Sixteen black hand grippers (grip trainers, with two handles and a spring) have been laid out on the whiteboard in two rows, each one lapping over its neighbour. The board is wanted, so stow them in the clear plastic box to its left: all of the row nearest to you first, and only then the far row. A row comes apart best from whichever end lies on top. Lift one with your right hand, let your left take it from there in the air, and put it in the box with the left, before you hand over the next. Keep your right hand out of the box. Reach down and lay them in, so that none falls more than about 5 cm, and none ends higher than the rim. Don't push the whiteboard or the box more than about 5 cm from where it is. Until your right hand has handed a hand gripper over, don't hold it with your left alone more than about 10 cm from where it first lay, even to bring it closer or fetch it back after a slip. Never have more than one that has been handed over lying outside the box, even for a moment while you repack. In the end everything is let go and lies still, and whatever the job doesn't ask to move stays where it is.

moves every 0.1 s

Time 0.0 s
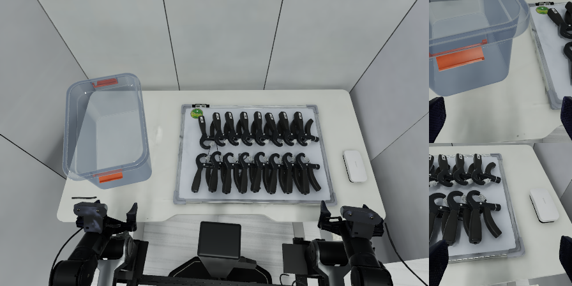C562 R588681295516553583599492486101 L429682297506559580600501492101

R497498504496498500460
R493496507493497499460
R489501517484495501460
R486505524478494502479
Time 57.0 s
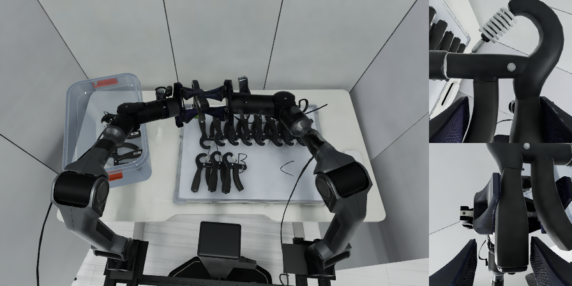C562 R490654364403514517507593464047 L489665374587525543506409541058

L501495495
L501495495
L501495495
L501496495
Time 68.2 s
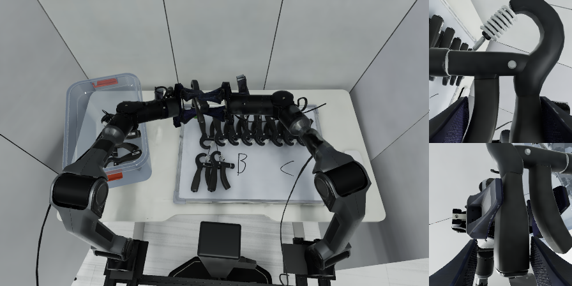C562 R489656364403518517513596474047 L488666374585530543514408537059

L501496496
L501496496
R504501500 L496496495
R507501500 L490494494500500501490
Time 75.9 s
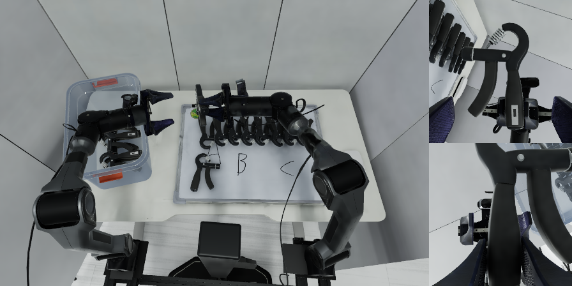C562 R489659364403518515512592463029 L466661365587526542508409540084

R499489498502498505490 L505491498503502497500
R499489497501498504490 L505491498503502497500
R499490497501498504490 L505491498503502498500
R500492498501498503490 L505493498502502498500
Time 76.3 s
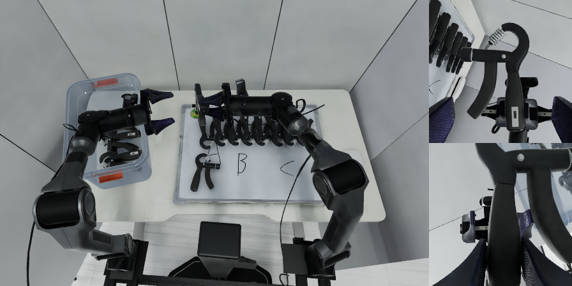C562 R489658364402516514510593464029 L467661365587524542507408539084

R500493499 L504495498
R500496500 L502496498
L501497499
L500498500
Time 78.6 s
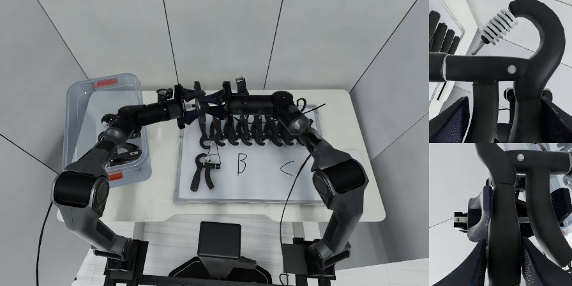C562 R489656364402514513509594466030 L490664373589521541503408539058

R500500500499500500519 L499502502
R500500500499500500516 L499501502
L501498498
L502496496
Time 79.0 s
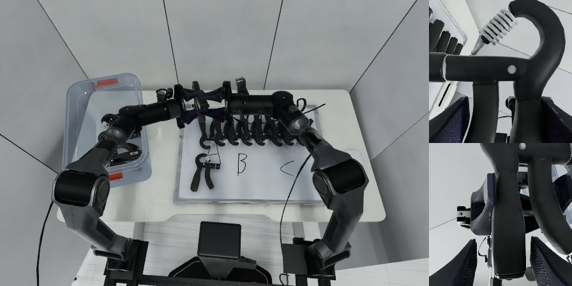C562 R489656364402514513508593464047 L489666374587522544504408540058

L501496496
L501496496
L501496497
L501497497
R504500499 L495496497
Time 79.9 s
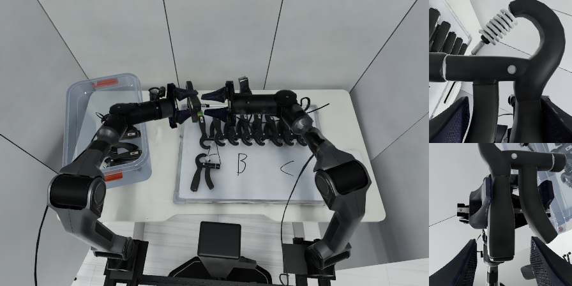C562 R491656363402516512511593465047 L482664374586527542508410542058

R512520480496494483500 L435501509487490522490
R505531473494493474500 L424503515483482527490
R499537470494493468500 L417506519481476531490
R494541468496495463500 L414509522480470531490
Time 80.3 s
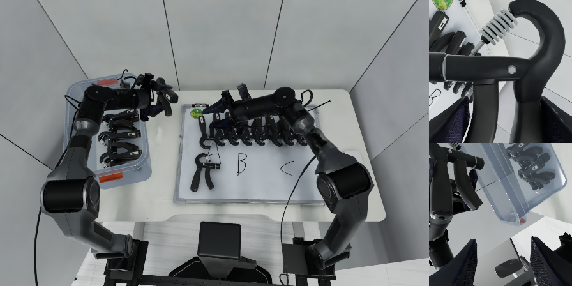C562 R493665355410543502539584461047 L459664379566558549525423558058

R491544466498496460500 L412511523481465531490
R492546467501499459500 L412517525483460529490
R493547469504501458500 L412522526485457528490
R494548472509504459500 L414522525489456526490
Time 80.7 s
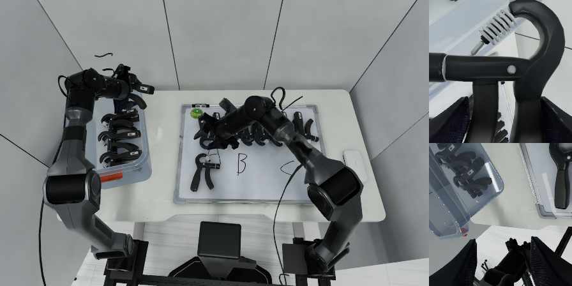C562 R489678342437578498573558464047 L432668386521583552519444581058

R494548474512505460500 L417521524492456526490
R493549477517506463500 L426524523495460524490
R493548478521506464500 L434527523496465523490
R492544480526504469500 L447540521494475518490
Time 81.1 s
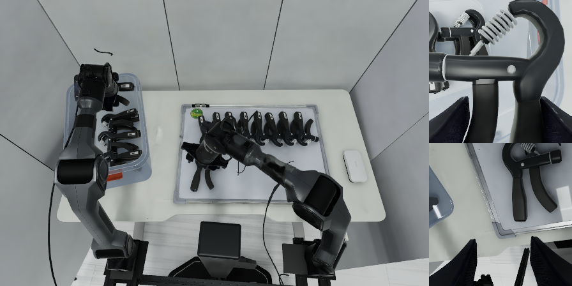C562 R485692331474595515591529470047 L410677392478587544495454589058

R493542481529503472500 L459550519492483513490
R494535485527501478500 L471564517489491507490
R494528488525500483500 L477573516487495502490
R495520493519499489500 L481573514487498500490
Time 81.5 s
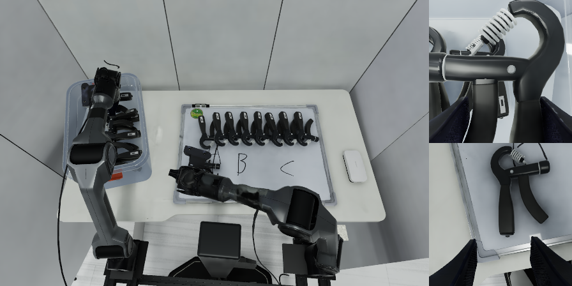C562 R482702324495592538596515476047 L403696396468590530489465593058

R497515496515499492500 L483570511489499499490
R500510500509499495500 L487557509492500499490
R502507502505500497500 L491546508496501499490
R502506502503500498500 L494531509
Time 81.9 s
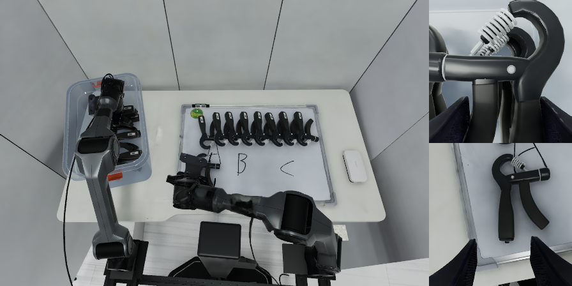C562 R481704323499588548597512479047 L399719397470594516487480597058

R502506502502500498500 L495521509503501501490
R502506502 L496514507503501501490
R502506502 L496511506
R501505501 L496509504
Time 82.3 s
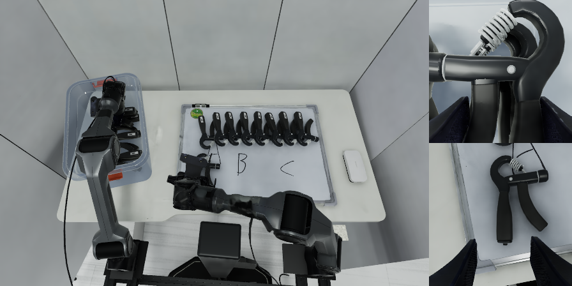C562 R481704324500587549597511479047 L399722398471594517488479597058

R500504500 L496507503
R499502500 L496506503
L496505503
L496505503
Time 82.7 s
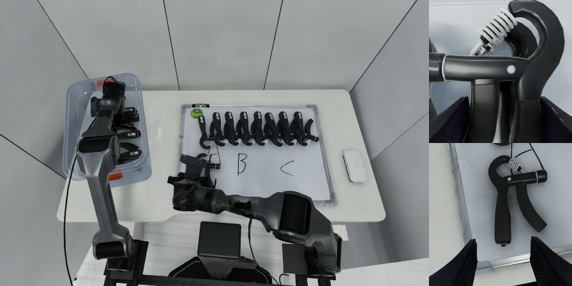C562 R482705324502587550597510479047 L399723398471594517488479597058

L496505503
L496504503
L496502502
L496501501
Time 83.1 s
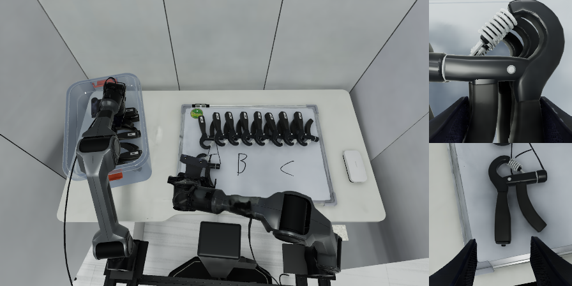C562 R482705324502587550597510479047 L399724399471594518488478597058

L497500501
L498499501
hold
hold
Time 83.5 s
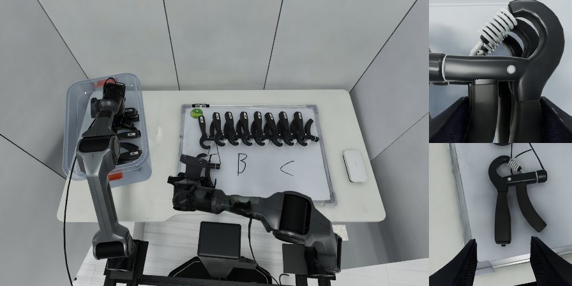C562 R482705324502587550597510479047 L398724399470594518488478597058

hold
R500507501 L500498500500500500520
R499514503500500502500 L500498500500500500520
R497530506499500504500 L500498500500500500515
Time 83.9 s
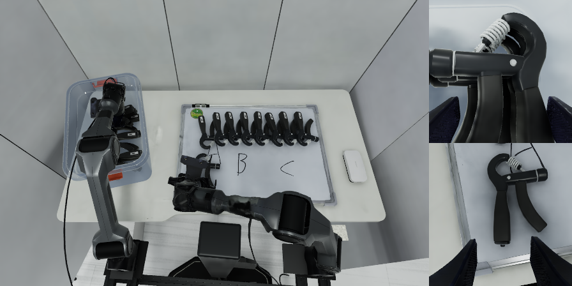C562 R482707324502587550597510479047 L398724399470594518488477597075

R495542508498500506500 L501497500
R495550512497500506500 L502495500
R496553514497501506500 L502493500
R496544514498501505500 L503485498
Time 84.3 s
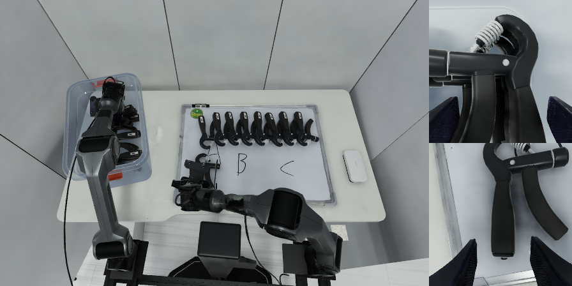C562 R481724327497588547597515479047 L398722400470593520488475596076

R496534514499501504500 L505479497500501499500
R497521511500500503500 L508466495501503500500
R498513509 L512455495502504500500
R499506506500500501460 L517444494504506500500
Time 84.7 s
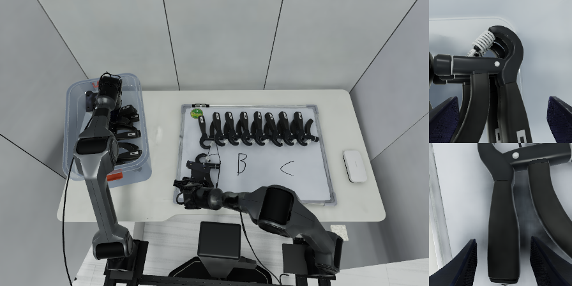C562 R480732330494588547596517479039 L398712400469592523490473596076

R499502504500500501460 L522439493505507500500
R500500502500501501468 L526436492507509499500
R500500502500501501472 L528436492508509499500
R500494502500501501472 L531441489508511496500
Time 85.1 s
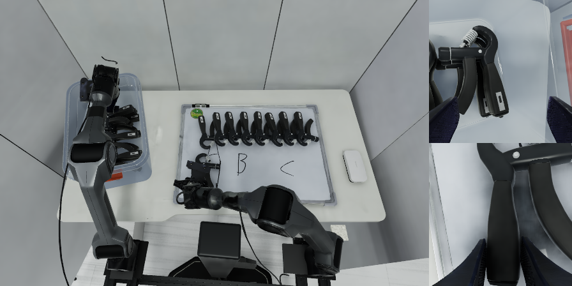C562 R480732330494588547596517479029 L404691399470589534498464593076

R501488501500500501472 L533446486507513494500
R502474501499501501490 L539456482505517489508
R503459501498502503490 L544466478503520485508
R506443506492506508490 L552477474502524479500
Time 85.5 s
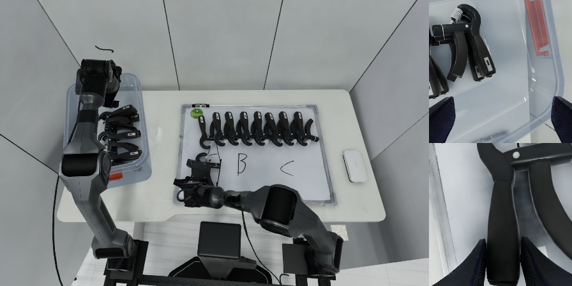C562 R481728329494589545596518478029 L415676394487589545509456589084

R508433511486509513490 L556482471502527476500
R508427520478510523490 L558484470504528473500
R508425524473511531490 L560483470507529471500
R506421529473508539490 L563481470510527470500
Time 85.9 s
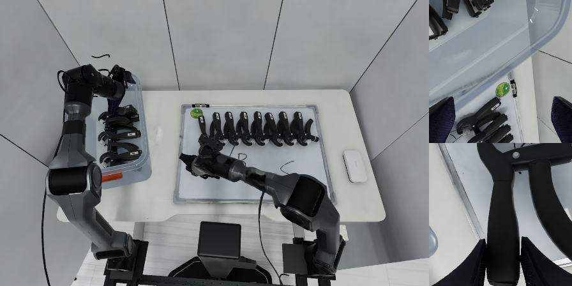C562 R483710335480594528587530462029 L429671385521587545519451585084

R503417531475506545490 L564479471513526469500
R500412532481504550490 L564476472515523468500
R498407533487503553490 L564473472517521467500
R499403534494503555490 L561472473518516467500
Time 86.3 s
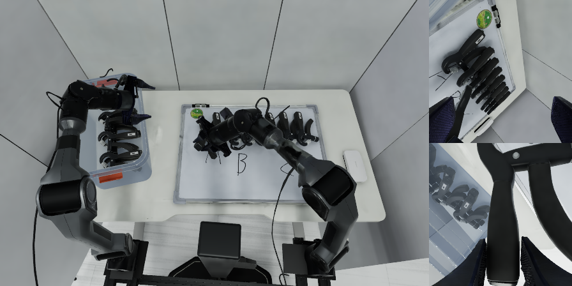C562 R486689347438578509561555442029 L448666375560567544520435573084

R501400536499504556490 L557471474519513467500
R504406534503506552490 L547473478517508472500
R507413532505508548490 L538475481515505476500
R507431523506507537490 L528480486512503482500
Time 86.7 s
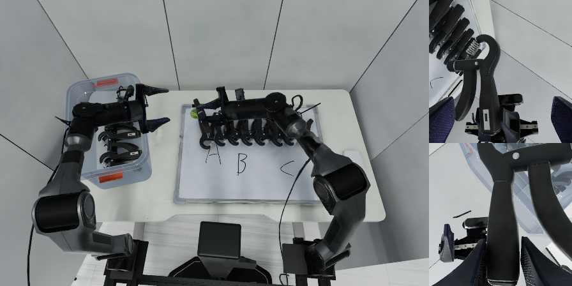C562 R488662363406530518513578439029 L464659366582535545502419559084

R507444517506507527490 L520485490509502486500
R505462507505504516490 L513489494506501492500
R503473501504502509490 L508492496503501495500
R502479498504501506490 L505493497502501497500
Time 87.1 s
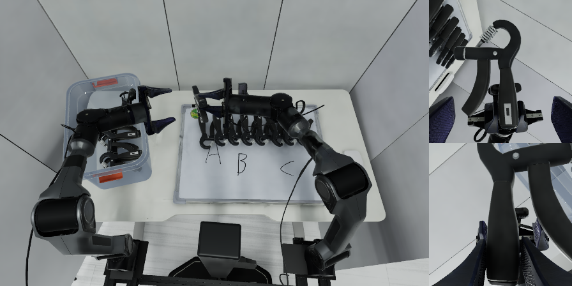C562 R488655366404515523498580441029 L467657365585527546496416555084

R502481498503500505490 L504495497502501497500
R502481498503500504490 L504495497502501497500
R502481498503500504490 L504495497
R502483497503500504490 L504495497
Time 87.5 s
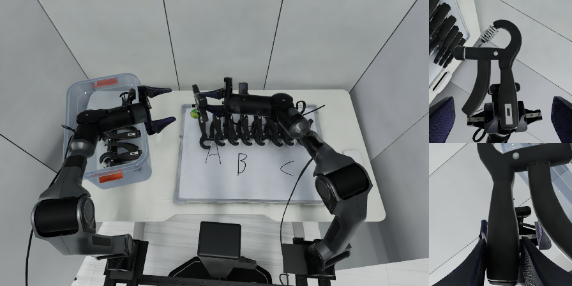C562 R488653366404513524497581441029 L467656365585525547495416554084

R501486498503500503490 L503497498
R500491498 L502499498
R500497499 L502500498
L501500498
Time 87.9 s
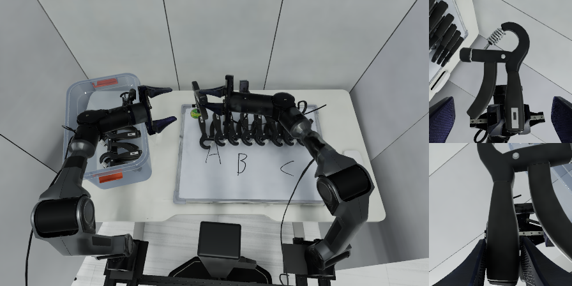C562 R489650366404511524495582443029 L468656365585524547494416553084

hold
hold
hold
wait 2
L508501504
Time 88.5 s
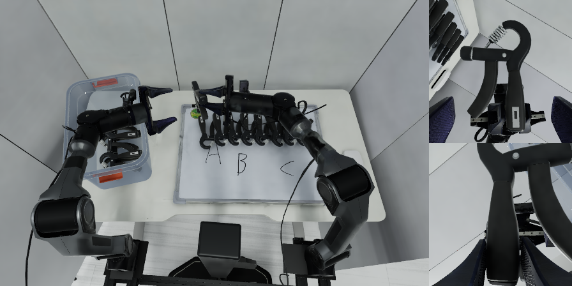C562 R489650366403511524495582443029 L468656364586524546495416553084

L515503508500501499500
L530506517499501498500
L539510526499500498500
L543513530
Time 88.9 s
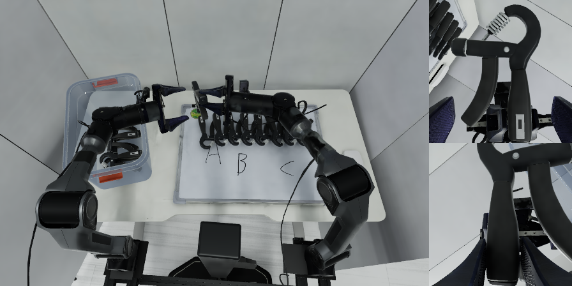C562 R489650366403511524495582443029 L479657367588522542495416554084

L541513529499498499500
L529511524
L519508518
L508505513500498500460
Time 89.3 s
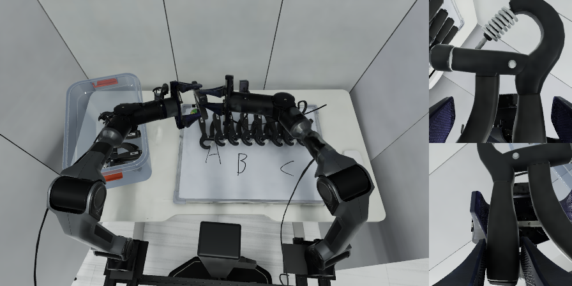C562 R489650366403511524495582443029 L489660371588521542494417555084

L502504510500498501460
L500503508500498501460
L499504507500498501460
L499505507500498501460
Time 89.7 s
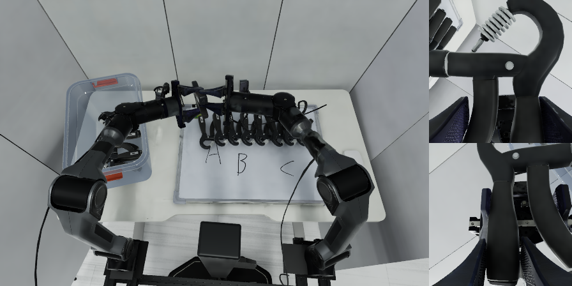C562 R489650365403511524495583444029 L490660372588521542494416554059

L499505507500498501460
L499504506
L499504505
R499500500499500500519 L499504504
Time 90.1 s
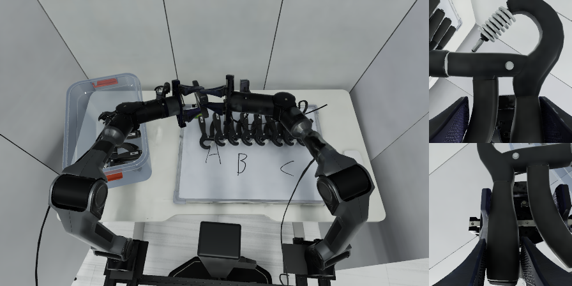C562 R489650366404511524495583444030 L490660373588520542494416554059

R499500500499500500518 L499504503
R500500500499500500515 L498503503
R500502500 L500497498
R500503500 L502494495
